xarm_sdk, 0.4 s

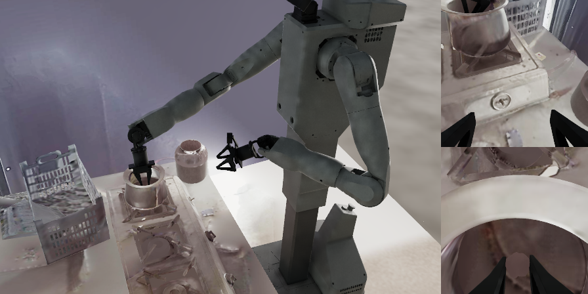R 741 24 247, -2 40 -92, 100 -7 -5, 22. L 429 15 286, 85 -31 -42, -34 -94 0, 69. Base. Head 0 54. Camera 896 1449 1393, -26 -78 -56, -95 31 0
right.set_servo_cartesian([741.5, 24.0, 247.4, -176.9, -23.5, 84.5])
right.set_gripper_position(209)
left.set_servo_cartesian([429.2, 14.6, 286.2, -179.9, -65.1, -20.0])
left.set_gripper_position(655)
base.move(0.0, 0.0, 0.0)
head.move(0.0, 54.0)

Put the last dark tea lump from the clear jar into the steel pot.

right.set_servo_cartesian([742.6, 28.4, 236.0, -176.9, -23.5, 84.4])
right.set_gripper_position(169)
left.set_servo_cartesian([429.1, 14.6, 286.3, -179.8, -65.2, -20.0])
left.set_gripper_position(649)
head.move(0.0, 53.9)
